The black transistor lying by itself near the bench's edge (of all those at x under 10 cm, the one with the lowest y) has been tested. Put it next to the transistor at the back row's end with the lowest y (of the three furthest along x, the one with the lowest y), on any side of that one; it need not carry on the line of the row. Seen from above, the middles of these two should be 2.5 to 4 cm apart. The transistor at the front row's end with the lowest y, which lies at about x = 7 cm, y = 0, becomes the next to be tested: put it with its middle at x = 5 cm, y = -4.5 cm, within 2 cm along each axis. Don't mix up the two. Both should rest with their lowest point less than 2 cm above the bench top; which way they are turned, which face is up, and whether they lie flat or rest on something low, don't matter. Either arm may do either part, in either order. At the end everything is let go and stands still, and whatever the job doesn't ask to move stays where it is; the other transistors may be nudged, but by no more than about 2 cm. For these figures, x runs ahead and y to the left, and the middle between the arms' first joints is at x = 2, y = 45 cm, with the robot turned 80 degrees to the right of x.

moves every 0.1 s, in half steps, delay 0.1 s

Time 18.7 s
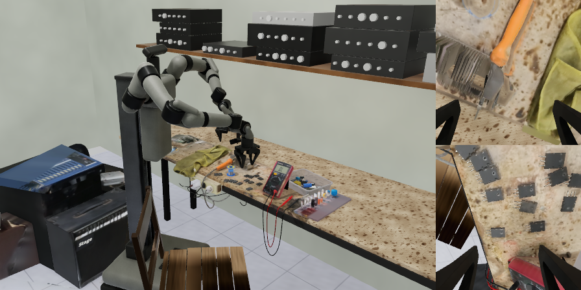C520 R538676673500600500581500559058e460599632 L518669735498600500405498532090e486581804

done
